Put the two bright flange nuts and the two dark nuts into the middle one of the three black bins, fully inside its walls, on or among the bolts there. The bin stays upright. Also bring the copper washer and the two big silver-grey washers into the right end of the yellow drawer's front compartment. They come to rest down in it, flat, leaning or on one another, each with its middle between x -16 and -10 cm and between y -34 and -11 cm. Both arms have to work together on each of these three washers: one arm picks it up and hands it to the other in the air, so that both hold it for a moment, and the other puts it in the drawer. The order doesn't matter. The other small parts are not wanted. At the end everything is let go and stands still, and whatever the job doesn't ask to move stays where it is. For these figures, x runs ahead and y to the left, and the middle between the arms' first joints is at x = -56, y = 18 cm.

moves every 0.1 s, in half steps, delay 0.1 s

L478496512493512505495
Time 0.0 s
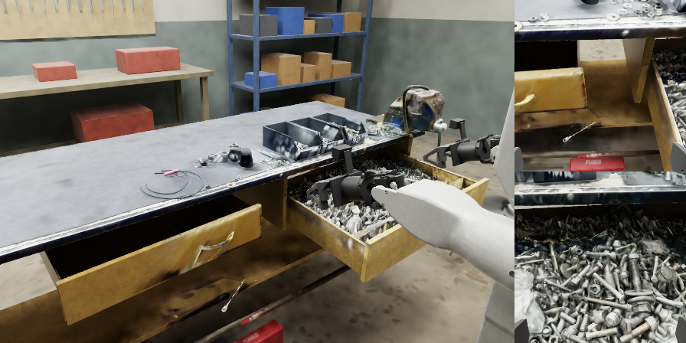C524 R648617540447538576583502556090e734602405 L548614469448538577583501556089e638604342

L455496523488524510495
L436486528485532517490
L429484525483530517490
L440490527482530512490
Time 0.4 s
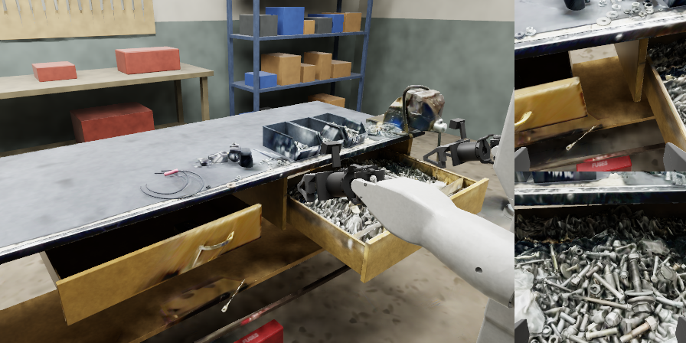C524 R648617540447538576583502556090e734602405 L540613474460541582591511540076e621605341

L440492527479530510490
L438488528479530510490
L440486527479530508490
L440488527477530508490
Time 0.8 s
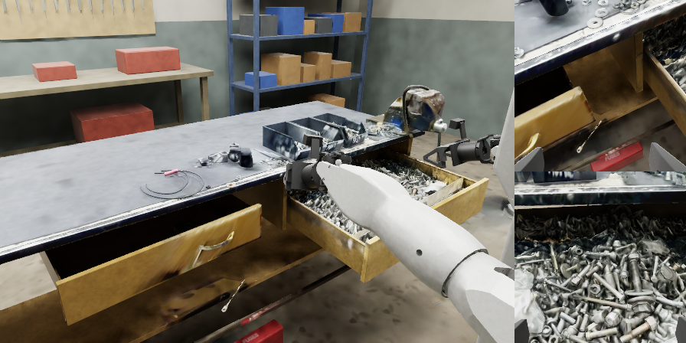C524 R648617540447538576583502556090e734602405 L531612479475551582597519518060e595602341

L438488526475528509490
L435488524473528507490
L433486525471528507490
L429482523471526507493e362430536
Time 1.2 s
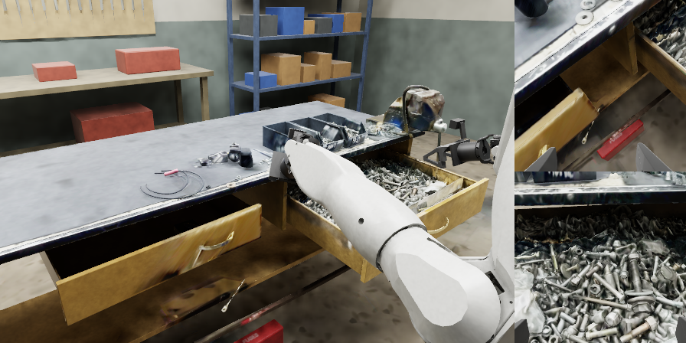C524 R648617540447538576583502556090e734602405 L522612484490564576597522495044e571594345

L429482523471526507500e370426543
L431484523469524508500e381424549
L431484521469524510500e390424555
L433482523469524510500e399426560
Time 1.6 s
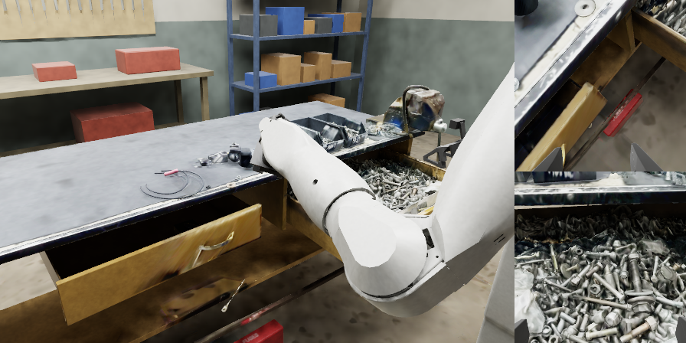C524 R648617540447538576583502556090e734602405 L514612488498576565595522476041e552583352

L431482521467524508500e407426566
L429482521465524509500e414428575
L427482524463524511500e420428582
L425482524461524511500e424428592
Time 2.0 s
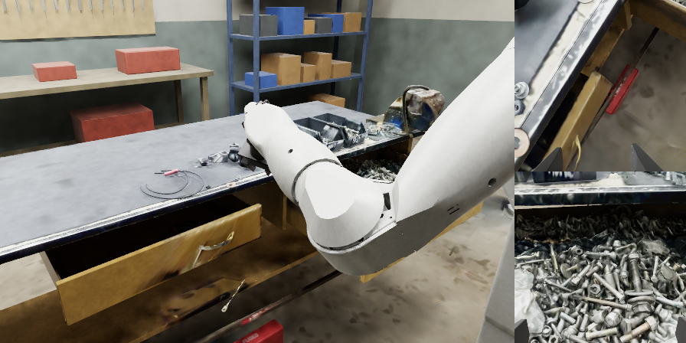C524 R648617540447538576583502556090e734602405 L508612491503585553590520462041e541575360

L421482525457526512500e429428601
L417482526454528515500e433428612
L412484529450530515500e440428625
L410486531446532518500e446428636
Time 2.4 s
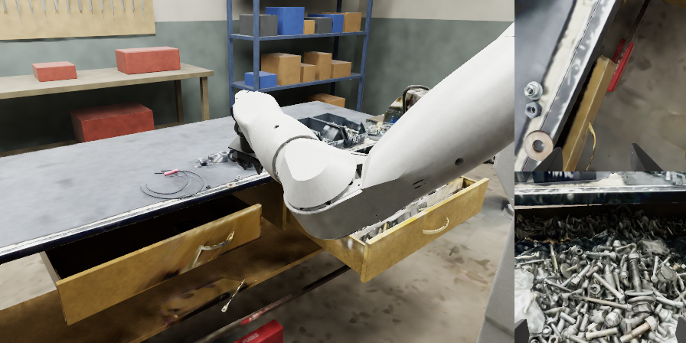C524 R648617540447538576583502556090e734602405 L502612494504592539585517450041e534569371

L406490532442532519500e452426647
L417498534444532519500e462432645
L424504530447530520500e471438638
L430504527453526519500e476444624
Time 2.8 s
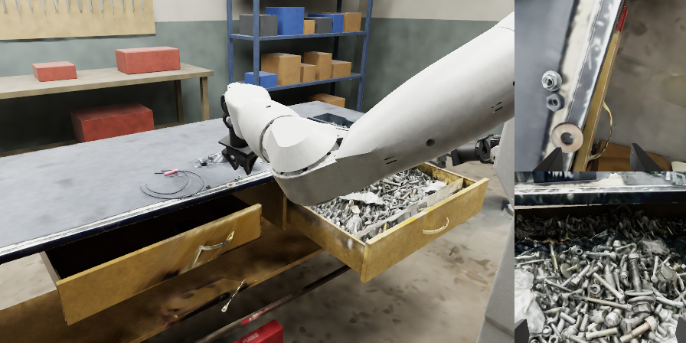C524 R648617540447538576583502556090e734602405 L494614496502598521578512438041e530563383

L443496521464520515500e483452597
L459496518476512511500e488466567
L474496513489506506500e493480540
L489502508
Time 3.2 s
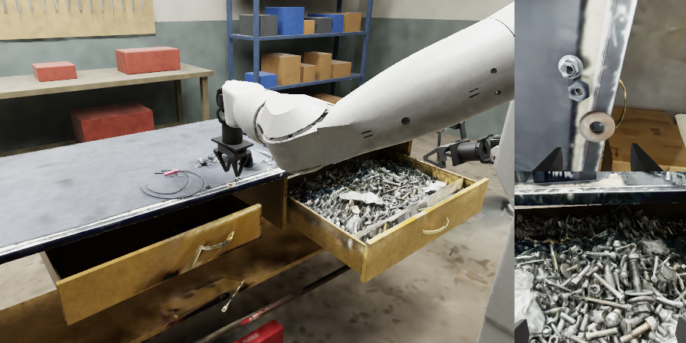C524 R648617540447538576583502556090e734602405 L487615500496600505571506430041e528558394

L498516498
L501522496
L501522494
L503516495
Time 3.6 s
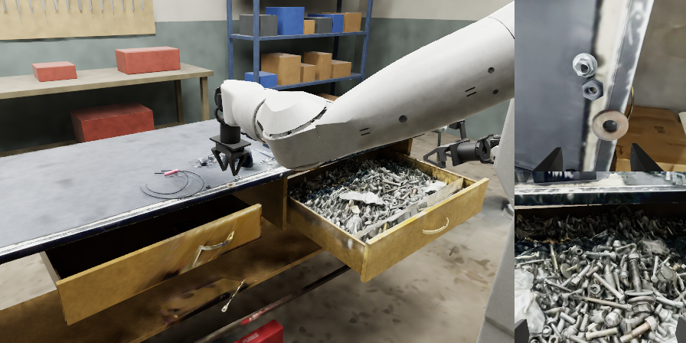C524 R648617540447538576583502556090e734602405 L487617499496600505571507430041e528558396

L504508499
L504506499
L502504500
L502504498
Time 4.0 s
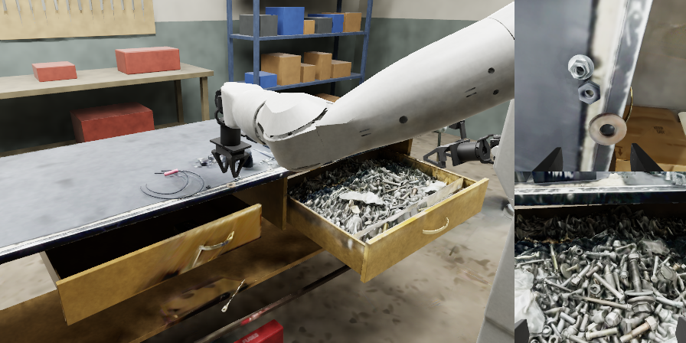C524 R648617540447538576583502556090e734602405 L487618499496600505571506430041e528558396

hold
hold
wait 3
L499512496
L500526492
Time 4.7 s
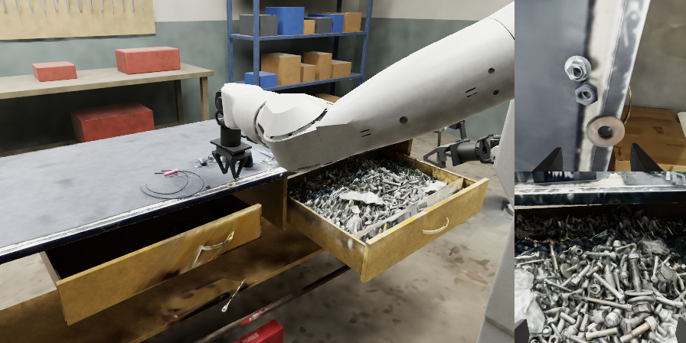C524 R648617540447538576583502556090e734602405 L487618499496600505571506430041e528559396

L500536490
L502540491
L502528498
L504518501
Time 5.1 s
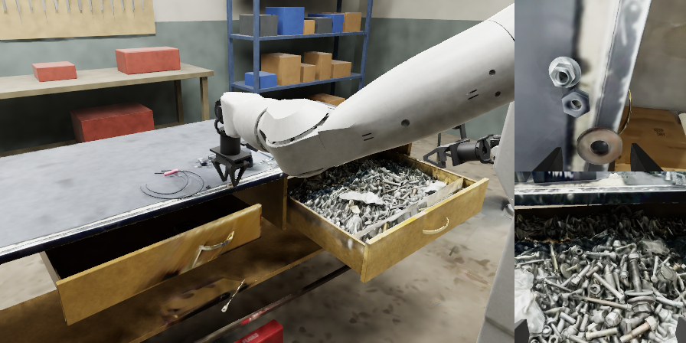C524 R648617540447538576583502556090e734602405 L487625497496600505571506430041e529560395

L502508502500500500495
L500504500500500500495
L502504500498500500490
L502504500498500500490
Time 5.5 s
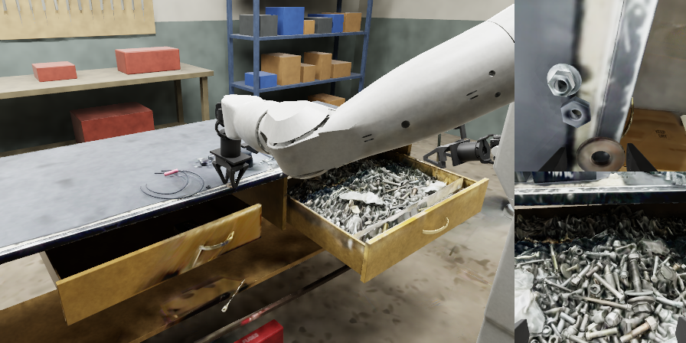C524 R648617540447538576583502556090e734602405 L487625498496600506571507430033e530561396

L504504497498500498490
L504504497498500498490
L502504498500500500495
L502504498500500500495
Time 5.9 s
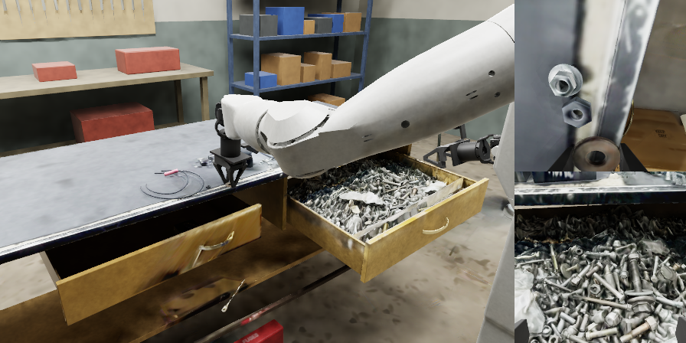C524 R648617540447538576583502556090e734602405 L487625498496600505571507430028e530561396

L502472498500500500495
L502440498500500500505
L498446500
L485462507
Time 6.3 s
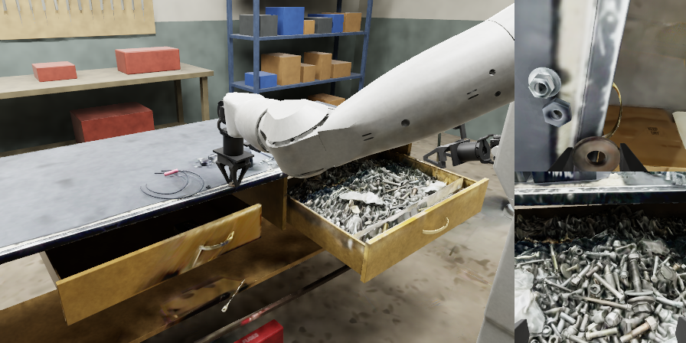C524 R648617540447538576583502556090e734602405 L489621497497600503570504429028e529560395

L487478507
L492488501
L492492501
L494494501
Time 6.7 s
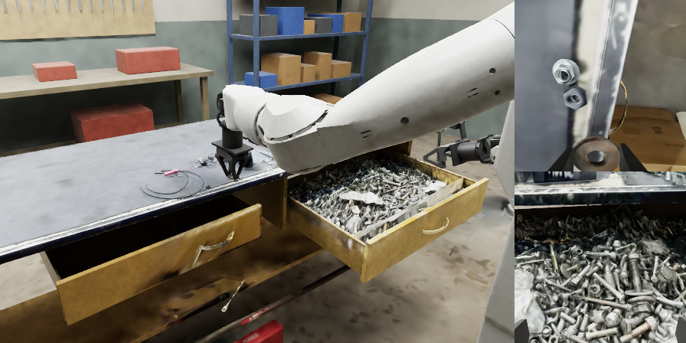C524 R648617540447538576583502556090e734602405 L488619498497600504571506430028e528559395

L496494501
L498496500
hold
hold
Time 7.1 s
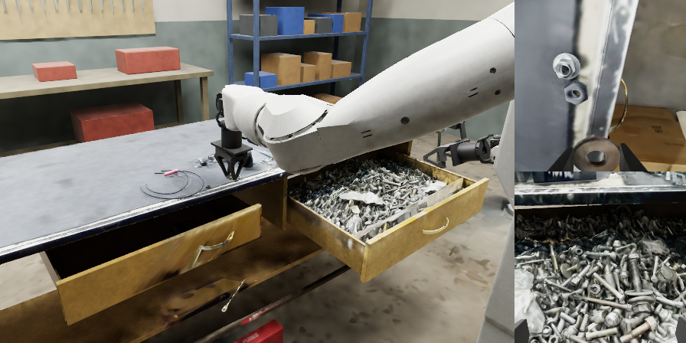C524 R648617540447538576583502556090e735602406 L488619498496600505571506430028e528558394

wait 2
R489496498506488501495 L525484501502498487500
R479492496515478503495 L549470499506498477500
R477492496518472501490 L563470500507498472500
R479496498518472501490 L569484499505498473500
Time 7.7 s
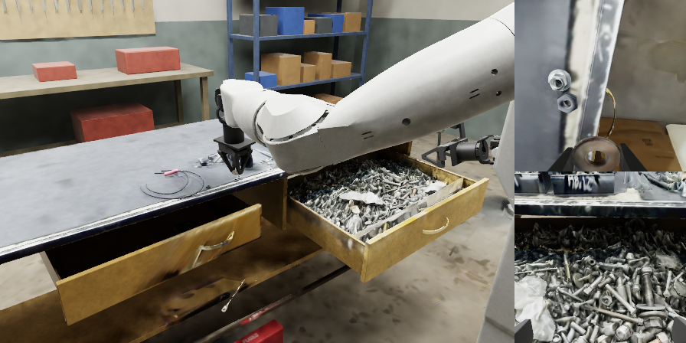C524 R645615539438530572575499566081e739602409 L495613499509599509573500431028e528559393

R477494498518472501490 L576498502505496473500
R475496497516472501490 L578500504505496473500e501506484
R475494497516472501490 L580502505505498471500e501504486
R473492497519472503490 L572494507507498472500
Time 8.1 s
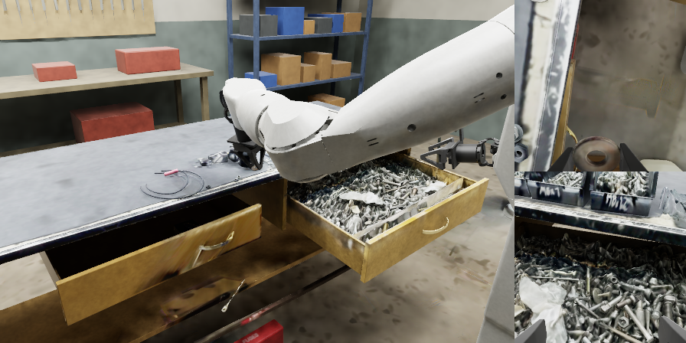C524 R640614537424521561561492579064e747602417 L511613500529595513573487433028e529561390

R475494497519472503490 L565488510507496474500
R475496497518472501490 L571496509507498472500
R475494497518474501490 L581508507505498473500
R475492497518474501491 L585508509505498471500e512522490
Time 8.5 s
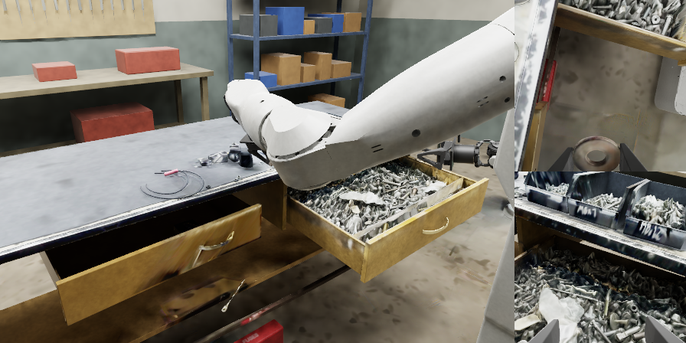C524 R634612536413512548546483587048e752601427 L522610502545587520573478435028e530563388

R475494495519472503495 L585506510507500470500e513520492
R475494497519472503500 L576500512507498472500
R475496499518472501500 L572498513507496474500
R475494497518472501500 L579504512507498472500
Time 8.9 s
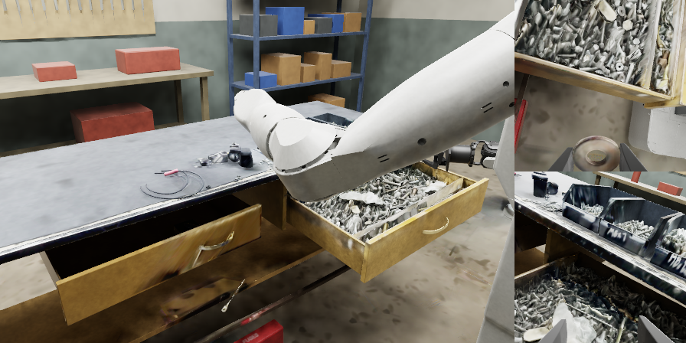C524 R630611534406506533531474592043e755601435 L535609504558577525569469435028e533567387

R475494497519472503500 L586508512507498470500
R475494499519474503500 L586510512507498470500
R475496497519474503500 L584506513507498470500e528534497
R475494495519472503500 L582504513507498470500e528532499
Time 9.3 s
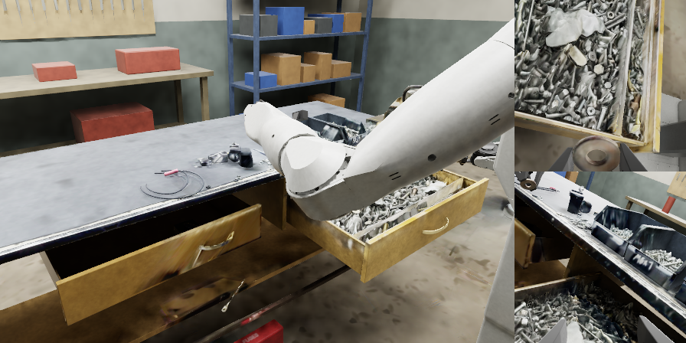C524 R624610531401500512511462592043e754602448 L551609507573560532563458435028e539575386

R475496497519472503500 L580504514507498472500
R475494499519474503500 L580504516507498472500
R475494499519474503500 L584506515507500470500
R475494497519472503500 L584506515507500470500
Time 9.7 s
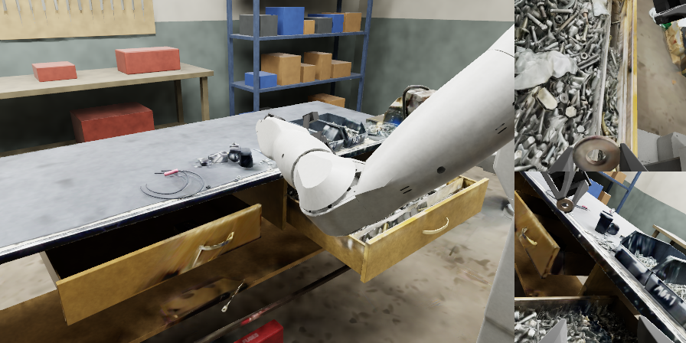C524 R618610529400498492495450587043e752602458 L565609510582544536555450434028e546582386

R475494497519474503500 L583504517507498470500
R477494498519474503500 L580504516509496470500
R477494496519474503500 L583504517509498470500
R475496499519474503500 L585506517507498470500
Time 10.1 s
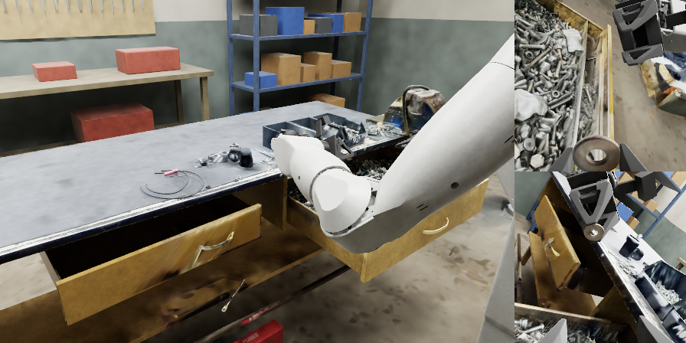C524 R614610526403498475481441578043e748601467 L577608513588527539548444432028e554590387

R478494500517476505500 L575504519507498472500
R480494500515480503500 L564502516508498476500
R484494501511484502500 L549502513505498481500
R492496501506490501500 L528502509502500489500
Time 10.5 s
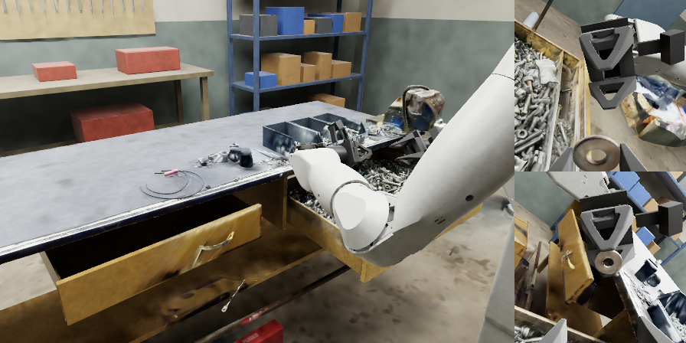C524 R610609524408499460471432568043e743601476 L591608517591510541539440430028e564596389

R490498500 L524502508503500493500
R485498497 L524500508503500493500
R482500493 L524500508503500493500
R486502492 L524502508503500493500
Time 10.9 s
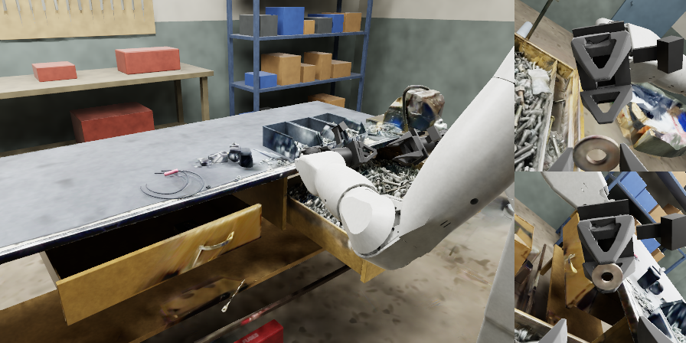C524 R608609524410500457468431565043e741601478 L595608518591505542536439429028e568599390

R485500495 L521502506
R485498497e482510491 L520502507501500496500
R485498497e482510489 L519502505501500496500
R485500495 L519502505501500494500
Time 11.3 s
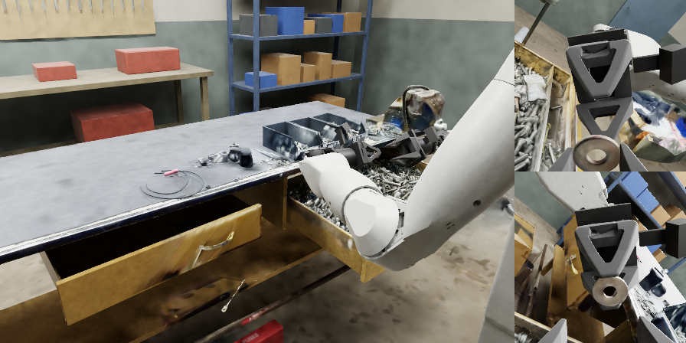C524 R606608523410500457469431565043e739602477 L598609520591502542535439429028e570600391

R491502496 L515502503
L508502500
L504500499
L504500499
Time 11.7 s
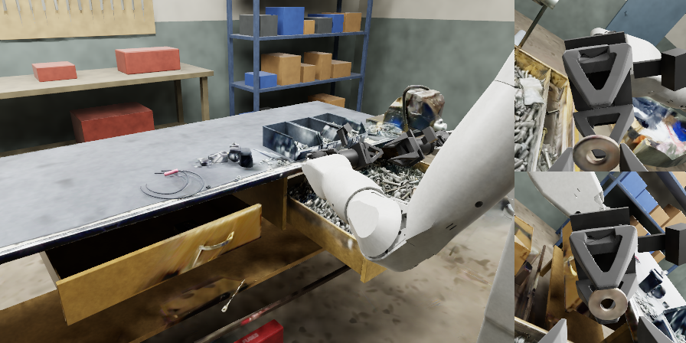C524 R605609522410500457469431565043e737603476 L600609520591500542533438429028e572600391

L504500499
L504500499
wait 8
R489500496
R480500492
R476498490
R480496492
R485496495
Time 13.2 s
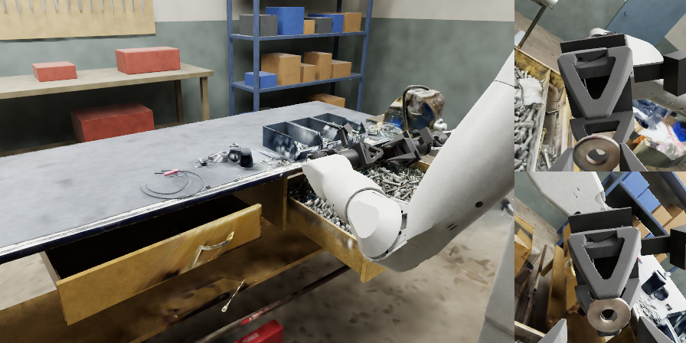C524 R601609521410501456468431565043e735604476 L600609520591500542533438429028e572601391

R485498497
R485498495
R485498495
R489496498
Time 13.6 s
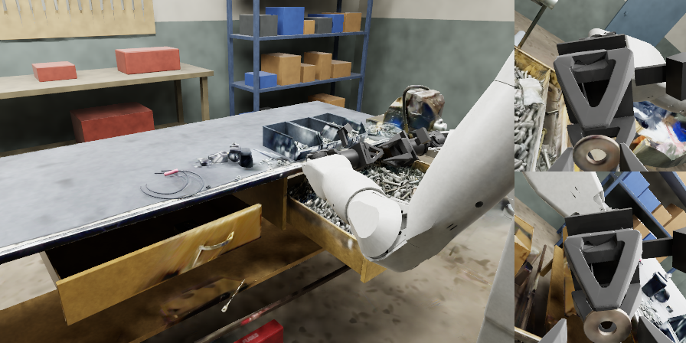C524 R598609520410501457468431565043e733604476 L600609520591500542533438429028e572601391

R494496499500500502495
R498498502500500500495
R500500500500500500490
R500500500500500500490
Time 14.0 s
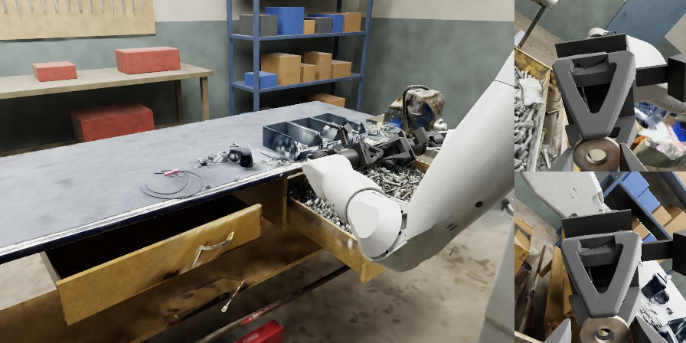C524 R597609520410501457468431565035e732604476 L600609520591500542533438429028e572601391

R500500500500500500490
R502500500500500500490
R502500500500500500490
R500500500500500500490
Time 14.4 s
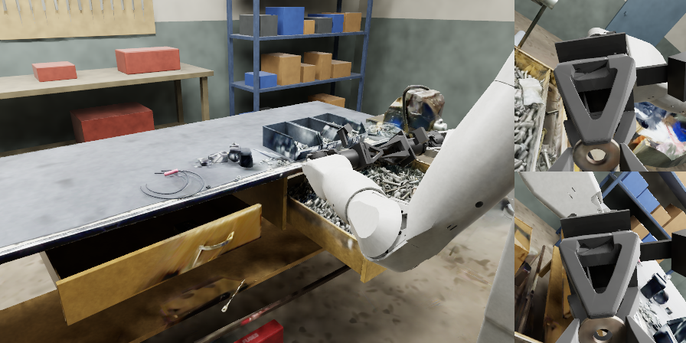C524 R597608520410500457469431565027e732604476 L600609520591500542533438429028e572601391

R500500500498500500495
R500500498500500500495
R500500500500500500495
R500500498500500500505
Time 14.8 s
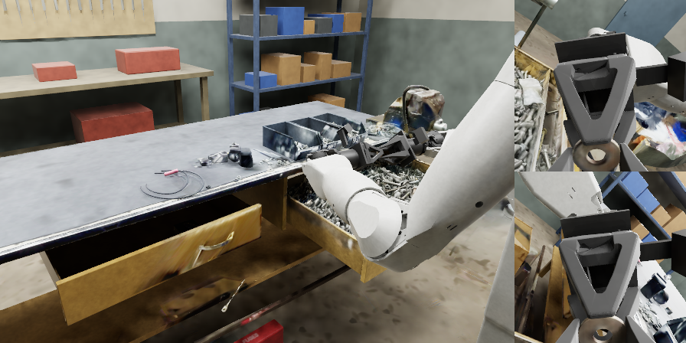C524 R597608520410500457469431565028e732604476 L600609520591500542533438429028e572601391

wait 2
L500500500500500500514
L500500500500500500513
L500500500500500500509
hold
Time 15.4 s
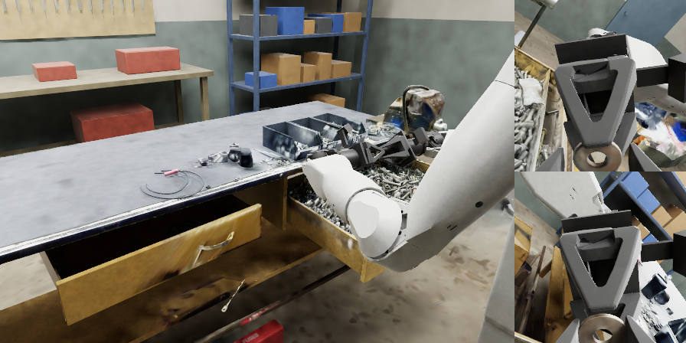C524 R597609520410500457468431565028e732604476 L600609520591500542533438429039e571600391

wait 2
R527502513501502494500 L479500494499500504500
R551502525502504489500 L457500486498500509500
R569504532504506479500 L442500482493500520500
R574512535505508471500 L430498485489500528500
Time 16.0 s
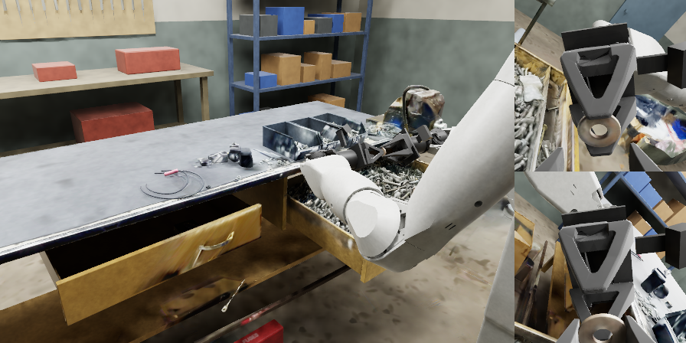C524 R602608523409505459466432565028e736603476 L597610518591503542535438430039e569599390

R570510528504508469500 L429492491490500532500
R568510526505508471500 L432490494490502532500
R570512526506508468500 L436494496487502531500
R570516528506508468500 L435494498487502531500
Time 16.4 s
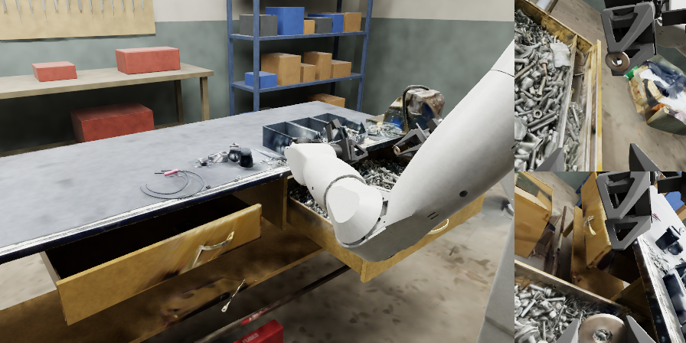C524 R617611530410528466456439566028e750596480 L583610516588527539547441435039e557592389

R570514528504508469500 L433492500489500530500
R568514526504508469500 L433490500489500530500
R570516526506508468500 L433490500489502530500
R568516526506508468500 L431492503490502532500e443444513
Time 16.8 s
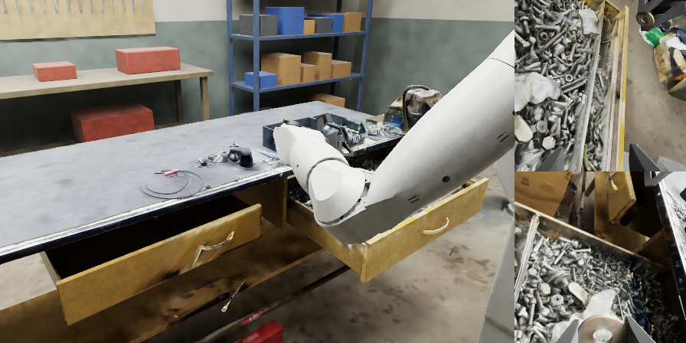C524 R628613535415545472449447567028e760590483 L573610516582545536557445439039e549585390

R568516526504508469500 L430488507489502530500e444442515
R568516526504508469500 L426486508490500532500
R568518528504508469500 L425486510490498532500
R568518528504506469500 L430486507489500530500
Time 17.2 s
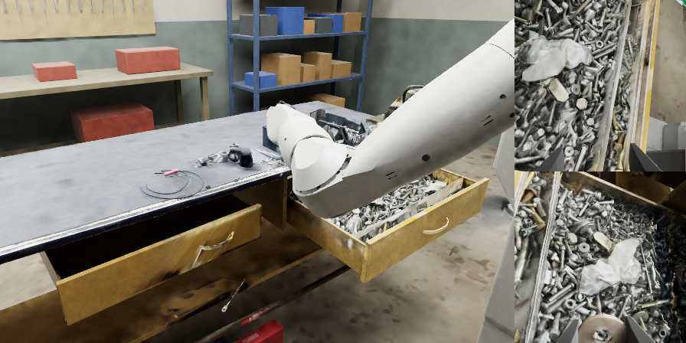C524 R643617542427565479442458570028e769581487 L561609517569566530568455442039e540575394

R566518526504506469500 L434490506489502528500
R566518528506508468500 L432490509489500530500
R566520528506508468500 L429488511489500530500
R568522526504508469500 L431488511489500530500e466444527
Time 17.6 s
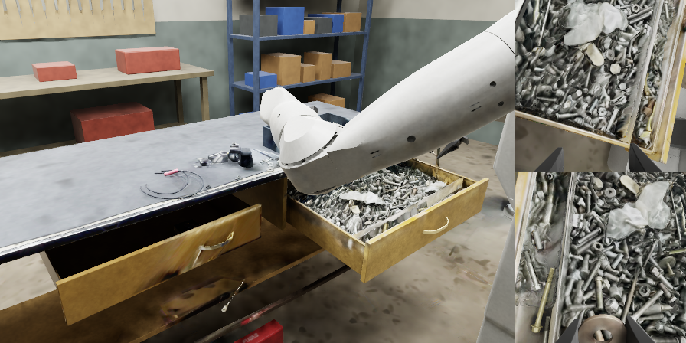C524 R656621547443581485438469572028e775574490 L550610517555581522575465444039e534566398

R566524526504508469500 L432488515489500530500e471444530
R566528526504508469500 L428484516492500532500
R562528525504508469500 L426484518491500530500
R562530529504510469500 L434488516489500528500
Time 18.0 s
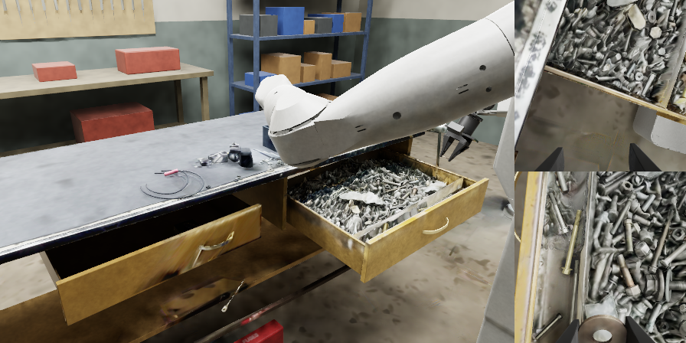C524 R667626551458590490437479575028e778568493 L539610519539591516580475445039e530558403

R560530529505508471500 L436496516489500530500
R559532532507508470500 L443496521491502528500
R554538529506510468500 L445500522491502528500
R546540526505510471500 L445502522491500528500
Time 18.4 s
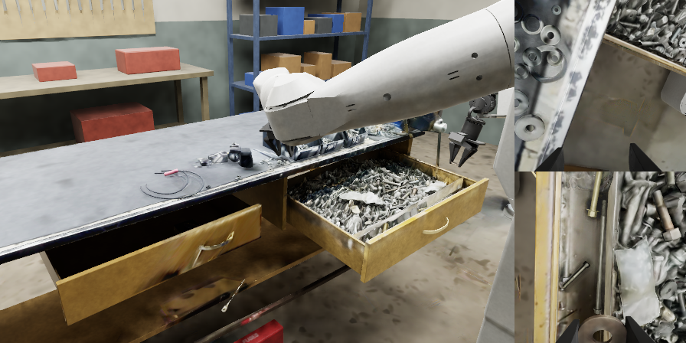C524 R681635556482598496439492579028e778565496 L525611521518598507583489446039e528551410

R526524518503506483500 L464498517493500518500
R513522516504504487500 L477504517495500515500
R512530512503504485500 L476512515495500517500
R509534506501504484500 L478516512495500517500
